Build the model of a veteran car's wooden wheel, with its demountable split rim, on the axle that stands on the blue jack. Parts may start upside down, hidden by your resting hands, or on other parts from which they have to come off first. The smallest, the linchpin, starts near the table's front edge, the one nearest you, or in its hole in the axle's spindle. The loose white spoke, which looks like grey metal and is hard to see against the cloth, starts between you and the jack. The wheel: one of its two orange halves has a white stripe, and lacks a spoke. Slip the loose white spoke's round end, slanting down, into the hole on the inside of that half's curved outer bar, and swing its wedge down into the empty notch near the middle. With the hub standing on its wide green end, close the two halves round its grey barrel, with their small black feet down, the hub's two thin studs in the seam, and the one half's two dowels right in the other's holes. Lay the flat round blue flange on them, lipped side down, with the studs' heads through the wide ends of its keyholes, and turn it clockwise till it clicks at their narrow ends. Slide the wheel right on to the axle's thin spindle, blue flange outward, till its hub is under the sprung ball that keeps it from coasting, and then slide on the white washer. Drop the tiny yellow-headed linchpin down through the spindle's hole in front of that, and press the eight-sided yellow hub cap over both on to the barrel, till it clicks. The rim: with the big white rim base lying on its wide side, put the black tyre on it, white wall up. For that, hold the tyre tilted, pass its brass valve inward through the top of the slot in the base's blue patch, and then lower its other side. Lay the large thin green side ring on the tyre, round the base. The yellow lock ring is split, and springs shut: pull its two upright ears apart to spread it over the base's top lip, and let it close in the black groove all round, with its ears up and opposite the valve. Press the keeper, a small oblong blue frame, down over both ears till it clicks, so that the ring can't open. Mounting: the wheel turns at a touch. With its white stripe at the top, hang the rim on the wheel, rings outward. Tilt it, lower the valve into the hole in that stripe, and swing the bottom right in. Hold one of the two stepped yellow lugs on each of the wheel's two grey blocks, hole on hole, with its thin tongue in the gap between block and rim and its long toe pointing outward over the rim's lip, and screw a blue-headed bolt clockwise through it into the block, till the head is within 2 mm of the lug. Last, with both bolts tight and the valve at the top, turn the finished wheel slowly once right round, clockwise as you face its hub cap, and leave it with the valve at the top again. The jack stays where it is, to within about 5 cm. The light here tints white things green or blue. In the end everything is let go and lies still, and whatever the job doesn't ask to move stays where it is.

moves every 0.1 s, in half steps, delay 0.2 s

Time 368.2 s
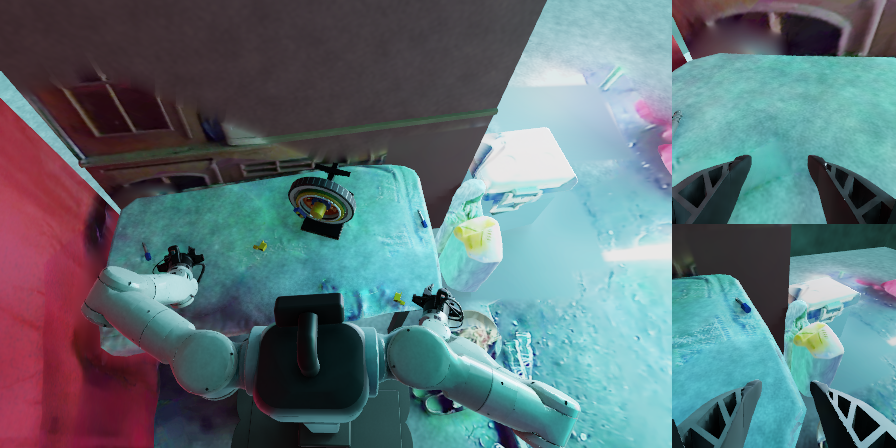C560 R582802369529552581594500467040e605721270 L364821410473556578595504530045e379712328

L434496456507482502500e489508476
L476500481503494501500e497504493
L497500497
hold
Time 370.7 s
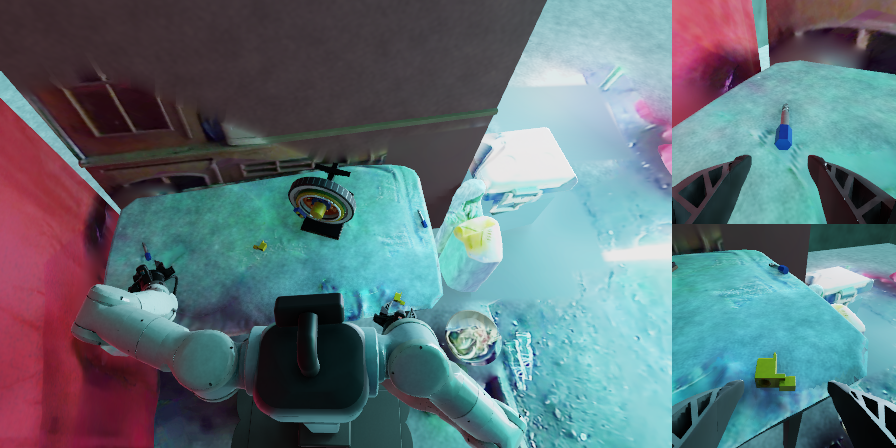C560 R554821359528551581594501467067e589749265 L338821395454548575585500552045e375716319

R490508497
R495506498
hold
hold
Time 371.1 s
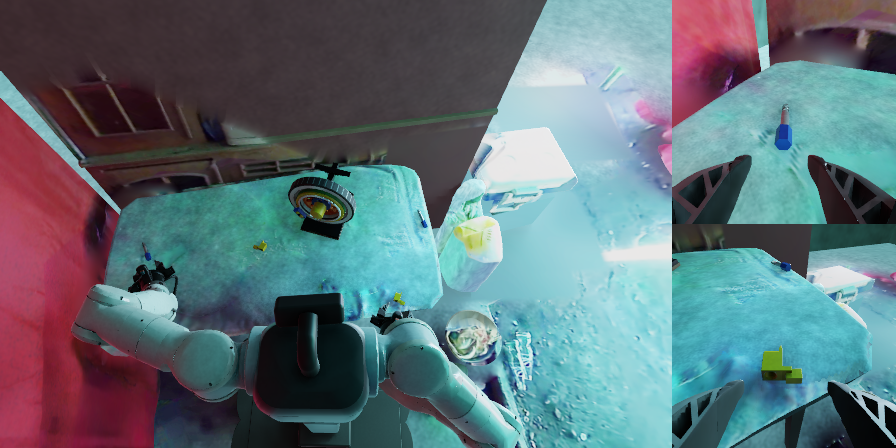C560 R552822359528551581594501466067e587750264 L338821395454548575585500552045e375716319

hold
hold
R503510514498498501487
R507518525497498499487
R508512522501498497493
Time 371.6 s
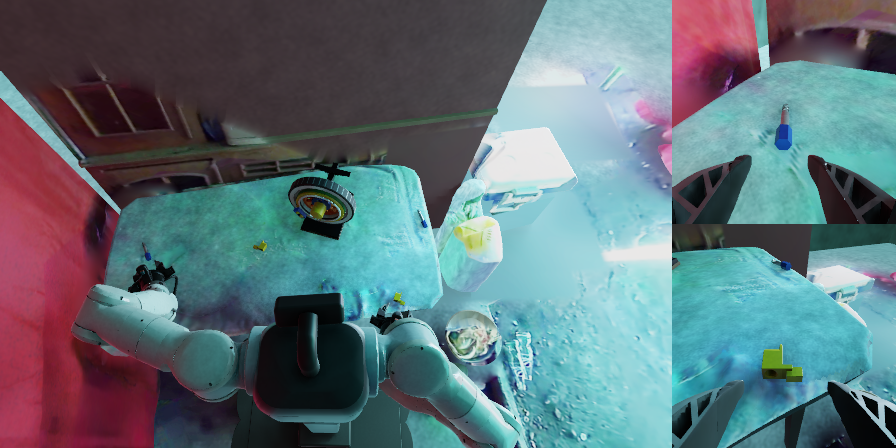C560 R552823359528552581594501467064e587751264 L338821395454548575585500552045e375716319

R505510519
R505512519
R507510519
R508508514
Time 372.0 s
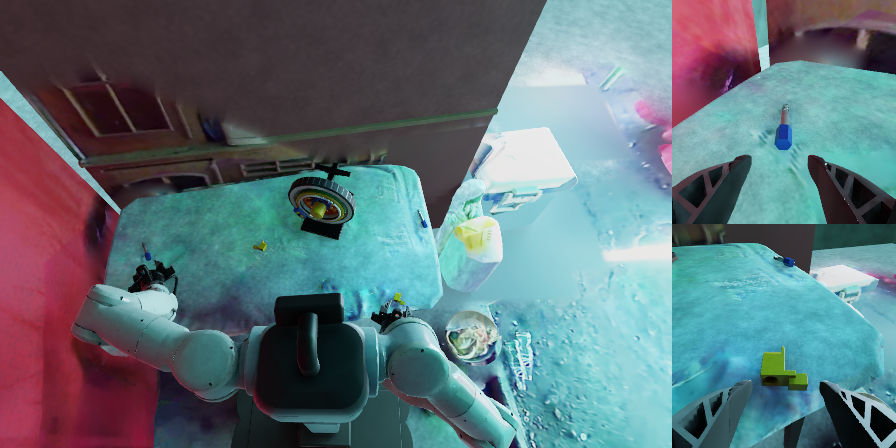C560 R553826363528551581595500468055e587753266 L338821395454548575585500552045e375716319

R504506511
R503504507
R503504507
R504506509
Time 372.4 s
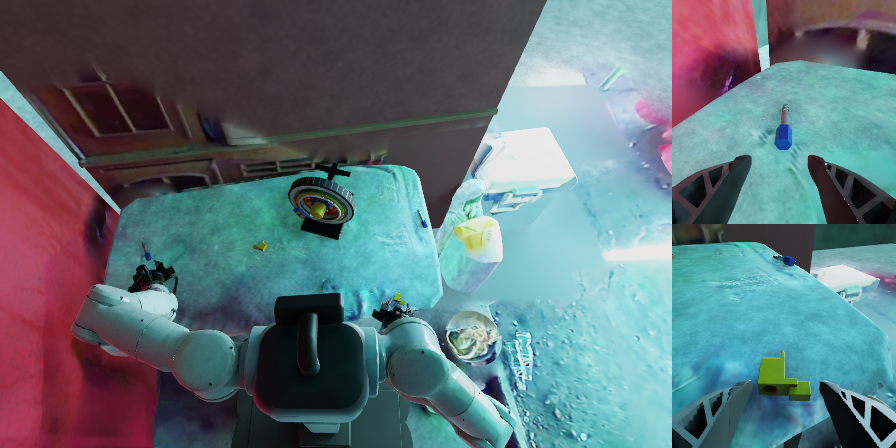C560 R554827366528551581595500468055e586754268 L338821395454548575585500552045e375716319

R504506511
R504504509
R502502506
hold
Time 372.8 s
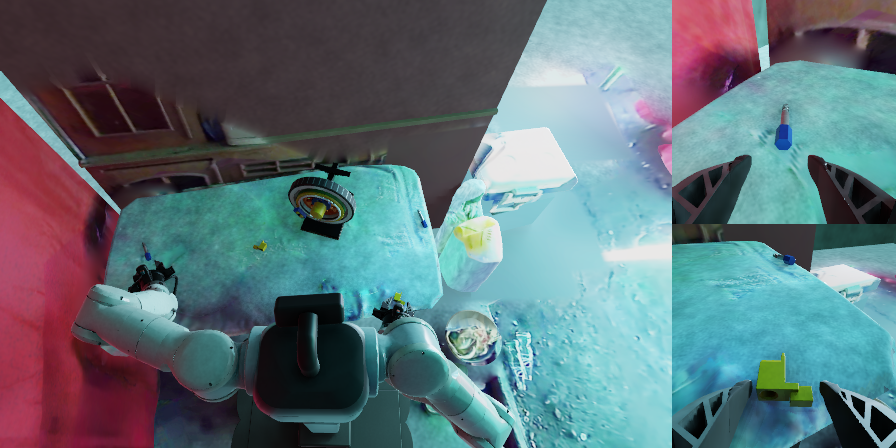C560 R555828367528551581595500468055e586755268 L338821395454548575585500552045e375716319

R500500500498500501471
R500500500498500501471
R501498502501500502485
R500500500501500502488
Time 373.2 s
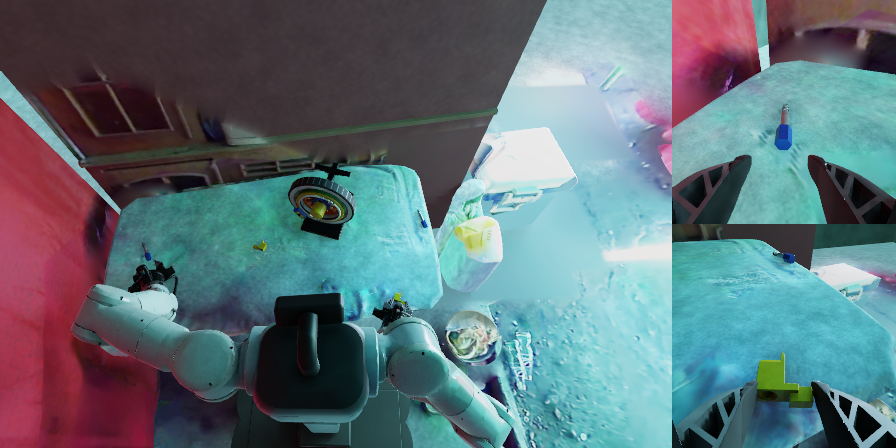C560 R555829367528552581595499468040e586755269 L338821395454548575585500552045e375716319

R500500500500500500488
R500500500500500500488
hold
hold
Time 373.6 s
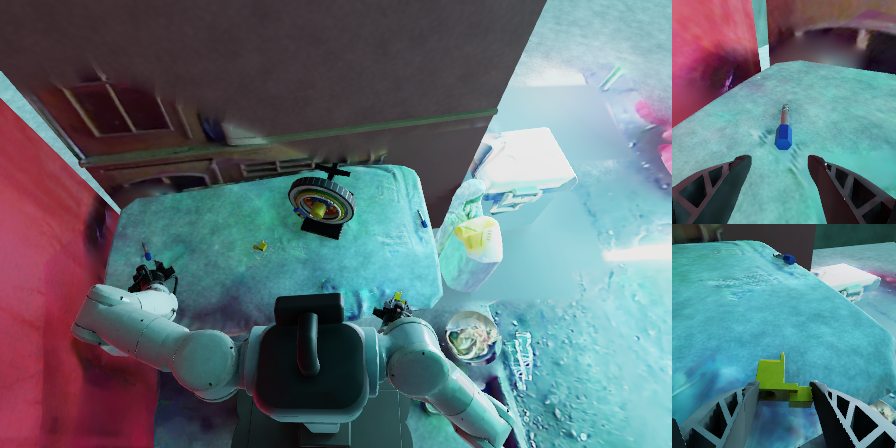C560 R555829368528552581595500468039e586755269 L338821395454548575585500552045e375716319

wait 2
R496472501
R493444505
R471452524506500517490
R450472538510498533490
R468486527508500521490
R469486531507500519490
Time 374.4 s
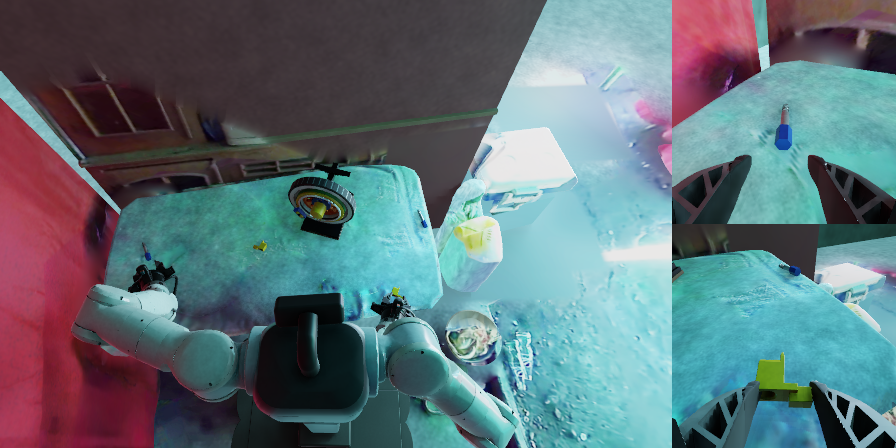C560 R552822369525552582595505468039e587753269 L338821395454548575585500552045e375716319

R451488540509500529490
R465488532508500521490
R465490532508500521490
R451492540511498528490
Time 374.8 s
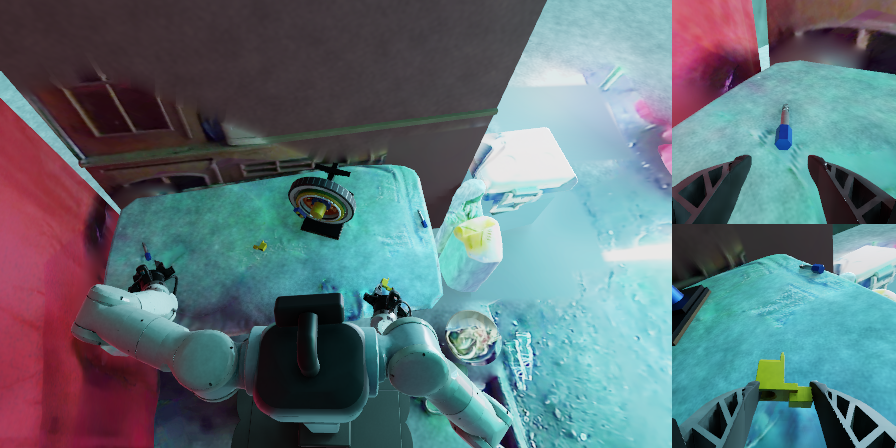C560 R542819377514551585591527470039e585757270 L338821395454548575585500552045e375716319

R465492532508500521490
R465492531506500521490
R449490541509498529490
R463492531508500521490
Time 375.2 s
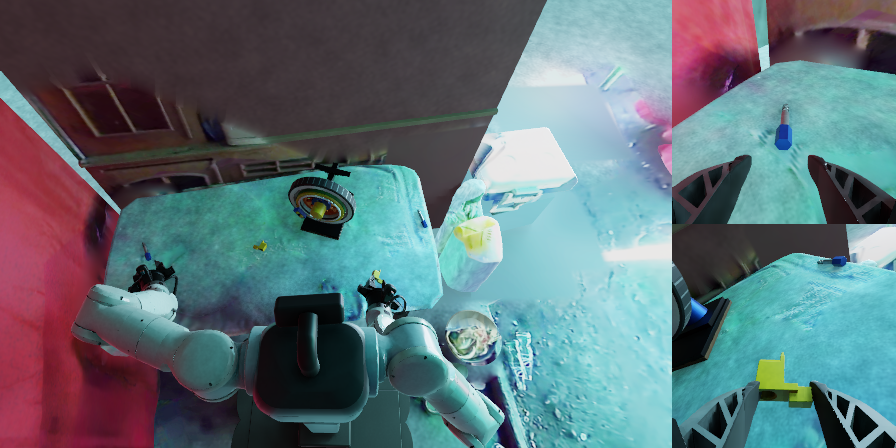C560 R534817384505548588586543472039e581761272 L338821395454548575585500552045e375716319

R465492531508500521490
R450490538509498529490
R465492531508500521490
R463492531508500521490
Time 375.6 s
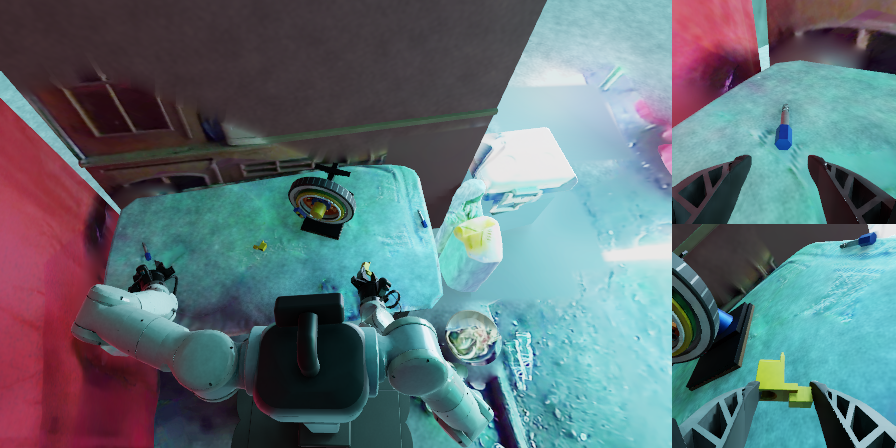C560 R525815391496542590576560476039e576765274 L338821395454548575585500552045e375716319

R448492539509498529490
R463492531506500521490
R465494531506500521490
R450490538509498529490
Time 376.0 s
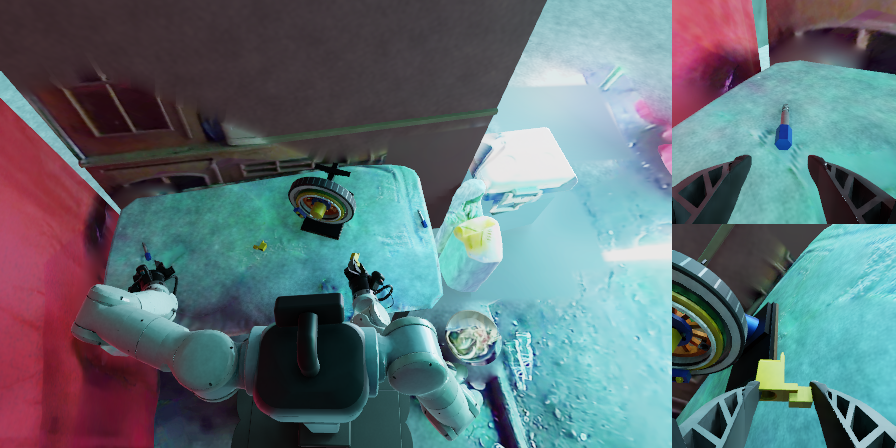C560 R516813398488536593565574480039e571770278 L338821395454548575585500552045e375716319

R465492531508500521490
R465492531508500521490
R450492538509498529490
R463492531505500519490
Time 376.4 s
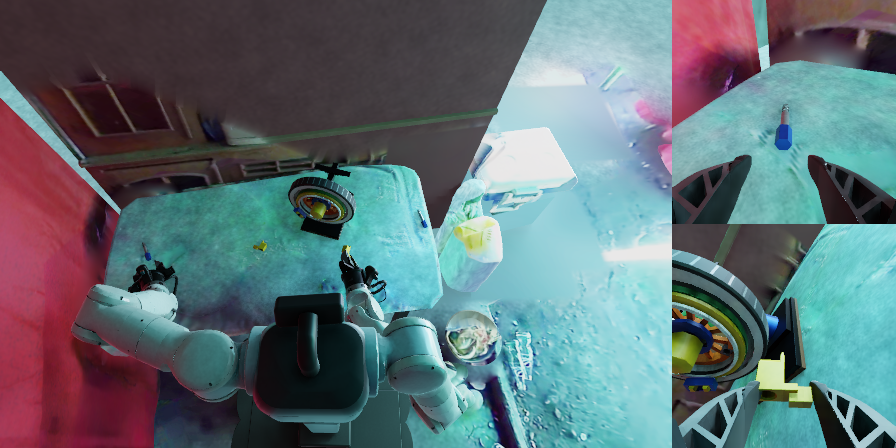C560 R508811404482528594551585485039e564773281 L338821395454548575585500552045e375716319

R463494531505500519490
R448492539509498529490
R460494530508498521490
R466496528507500519490
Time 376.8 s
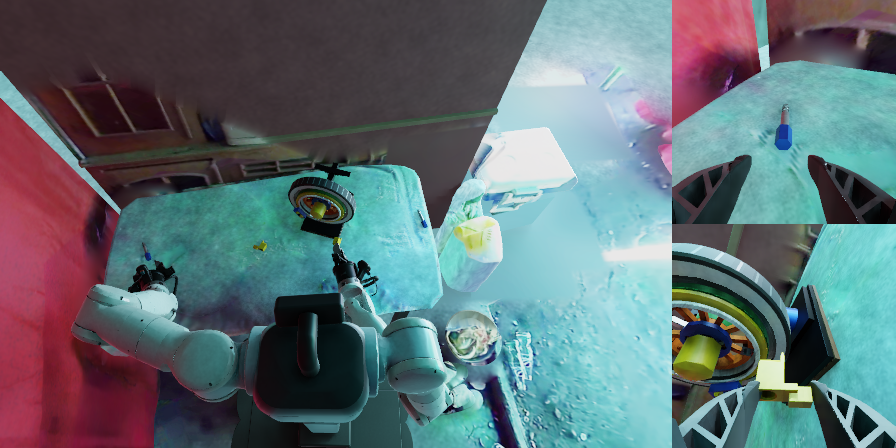C560 R499809411477519596534593490039e557776286 L338821395454548575585500552045e375716319

R461494532507500523490
R461494532506498521490
R482496520502500512490
R486498514501500508490
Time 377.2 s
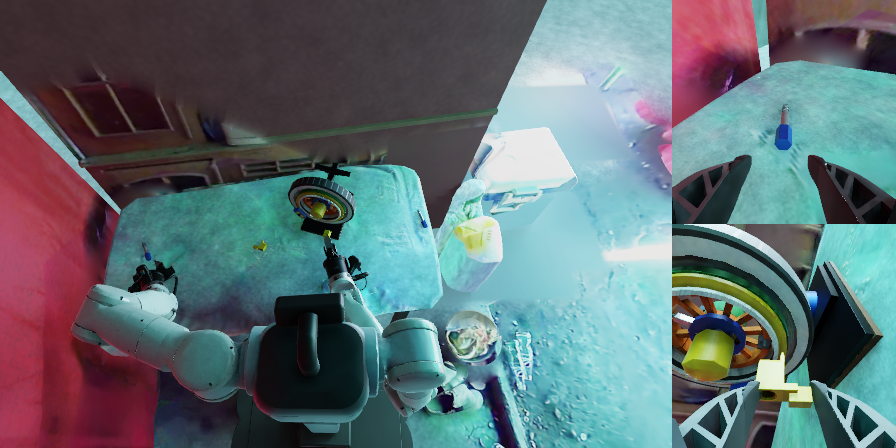C560 R492808416475511596520598495039e549779291 L338821395454548575585500552045e375716319

R480496516504500511490
R479496517504500511490
R486498514503498507490
R490498512502498506490
